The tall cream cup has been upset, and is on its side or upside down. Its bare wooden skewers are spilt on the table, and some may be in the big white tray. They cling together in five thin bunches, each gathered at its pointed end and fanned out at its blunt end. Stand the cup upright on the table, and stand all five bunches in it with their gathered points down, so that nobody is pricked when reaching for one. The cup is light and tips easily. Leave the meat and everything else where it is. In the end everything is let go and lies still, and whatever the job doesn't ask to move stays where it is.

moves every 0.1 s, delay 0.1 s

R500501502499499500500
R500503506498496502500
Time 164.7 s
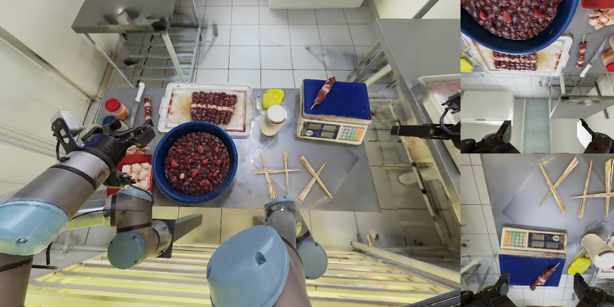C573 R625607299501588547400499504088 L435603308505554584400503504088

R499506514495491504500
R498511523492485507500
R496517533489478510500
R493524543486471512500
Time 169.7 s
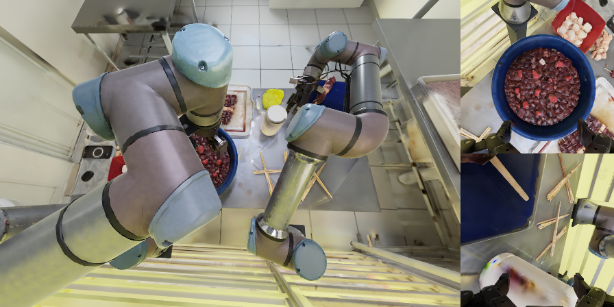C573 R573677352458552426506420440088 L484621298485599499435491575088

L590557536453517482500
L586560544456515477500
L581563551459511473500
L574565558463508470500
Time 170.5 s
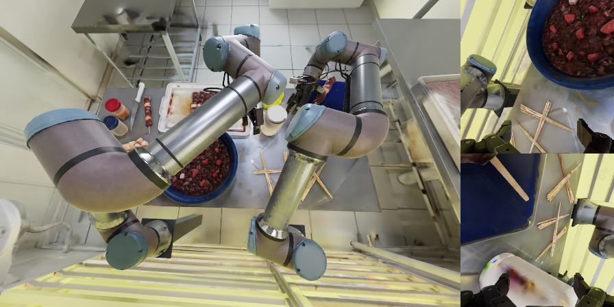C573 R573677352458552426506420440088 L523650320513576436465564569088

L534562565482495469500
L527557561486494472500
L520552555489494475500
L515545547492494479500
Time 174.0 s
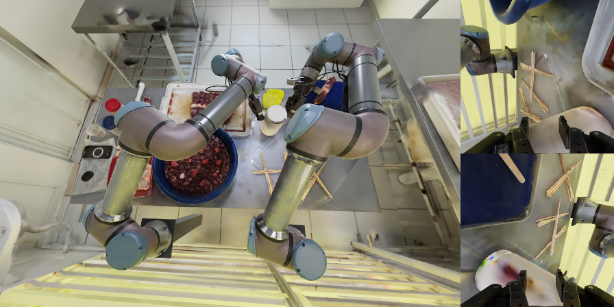C573 R570677350458552426507420440044 L540676347546546424494587549044

R496500499 L505501500
R497500500 L504501500
R497500500 L503501500
R498500500 L502501500
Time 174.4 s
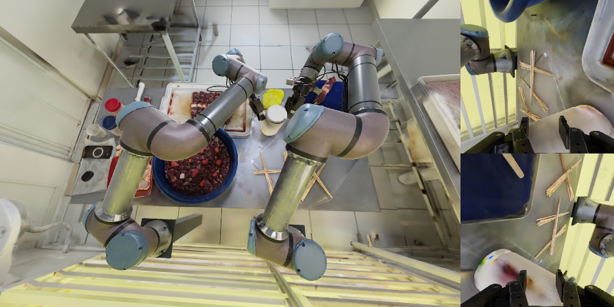C573 R569677350458552426507420440044 L540677347546546424494587549044

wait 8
R498500500500500501500 L502500499501501498500
R498500500499499502500 L502500499501502497500
R498500500 L502500499501502497500
R498500500 L502500499500502497500
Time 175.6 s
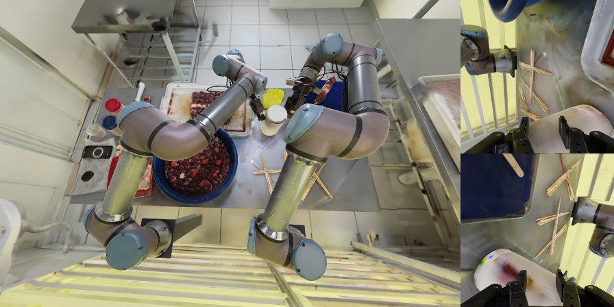C573 R569677350458552426507420440044 L541677348546546424495587550044

R498502500 L502500499
R498502500 L502499499
R498502500 L502499500
R498502500 L502499500
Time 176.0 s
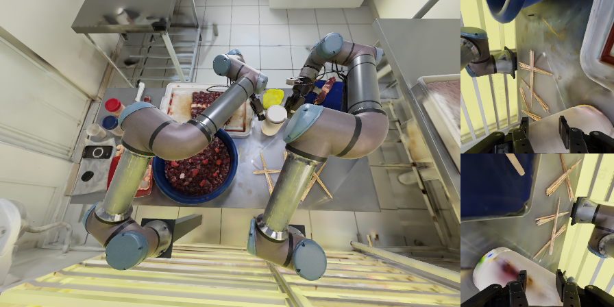C573 R569677350458552425508420440044 L541677347546545424497587550044

R498502500 L502499500
R498502500
R498502500
R498502500
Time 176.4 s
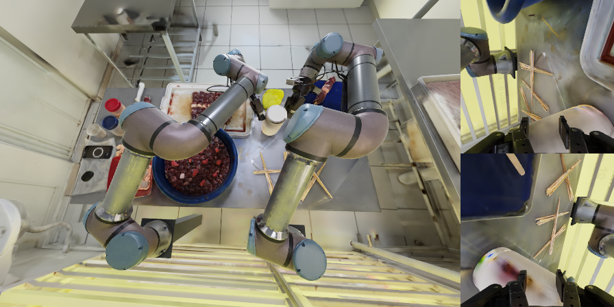C573 R569677350458552425508420440044 L541677347546545423498587550044

R498502500500499502500 L502499500501500498500
R498502501500498504500 L502500500501501497500
R498502501499498504500 L502500500501501497500
R498501500499498503500 L502499500501501497500
R498501500
R498501500
